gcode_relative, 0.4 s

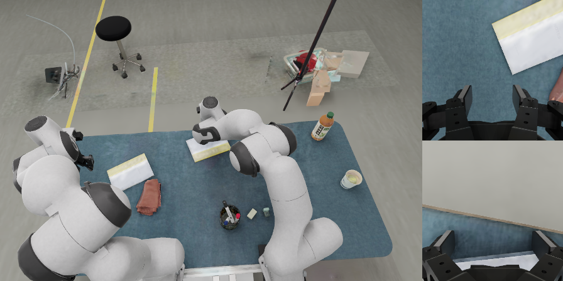R 677 16 8, 20 5 -98, 19 -98 -1, 84. L 381 550 234, -1 0 -100, 3 -100 0, 45. Camera -108 28 1192, 52 -2 -85, -7 -100 -2

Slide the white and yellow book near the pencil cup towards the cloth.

T1 G91 G1 X-39.9 Y-26.3 Z-0.6 A0.0 B-0.1 C-13.8 S84.0
T2 G91 G1 X0.0 Y0.0 Z0.0 A0.0 B0.0 C0.0 S45.6
